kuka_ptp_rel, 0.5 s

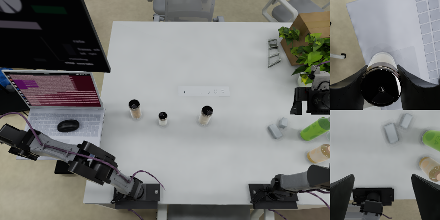R joints -12 85 109 -88 -4 -11, 267 -359 315, 45 -2 -89, 0 -100 2, 87. L joints 70 104 89 -39 0 -5, 153 733 164, 20 56 -81, 96 -27 5, 43. Camera -124 193 1064, 46 -1 -89, 0 -100 1

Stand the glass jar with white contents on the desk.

L: PTP_REL {A1 -0.15, A2 0.83, A3 8.09, A4 -6.74, A5 -0.38, A6 0.03}
L: GRIP(0.0)
